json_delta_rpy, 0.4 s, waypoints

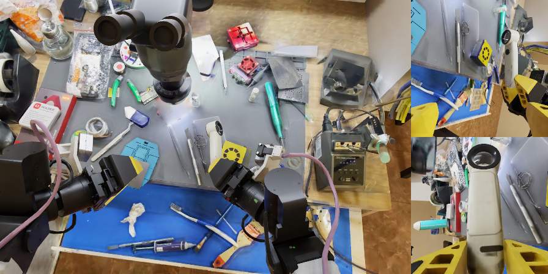R 318 -36 129, 60 67 -43, -4 -52 -85, 29. L 272 134 162, 53 -65 -54, 22 -51 83, 75. Camera 128 -30 761, 37 5 -93, 12 -99 0

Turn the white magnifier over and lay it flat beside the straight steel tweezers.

{"right": {"position": {"x": -8.7, "y": -11.1, "z": 28.0}, "rotation": {"roll": 20.0, "pitch": 9.3, "yaw": -3.0}, "grip": 0.19}, "left": {"position": {"x": 22.7, "y": -62.7, "z": 10.0}, "rotation": {"roll": -18.1, "pitch": 2.6, "yaw": 5.8}}}
